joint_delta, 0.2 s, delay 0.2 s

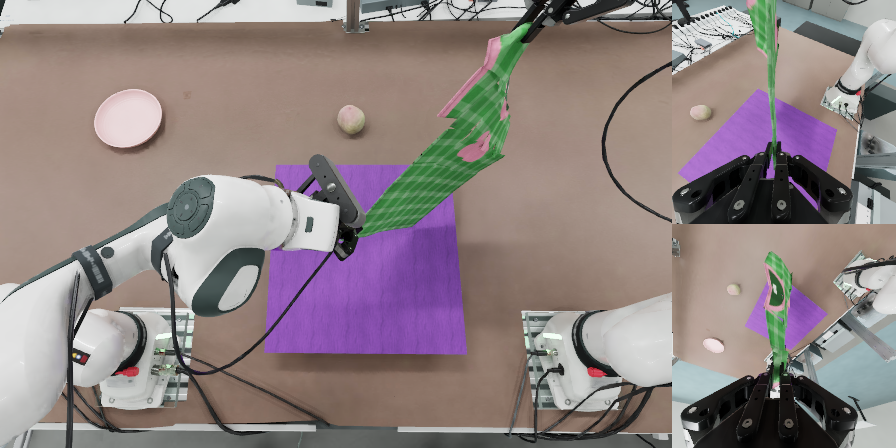R joints 22 -6 5 -71 31 66 96, 327 -188 662, -24 39 -89, -84 -54 -1, 12. L joints -22 -33 -47 -144 -47 149 22, 185 12 347, 20 -55 -81, -88 -46 10, 12. Camera -39 31 1042, 32 2 -95, 0 -100 -2

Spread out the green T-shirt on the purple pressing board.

R485459493440459559494488 L581528431631534407296488
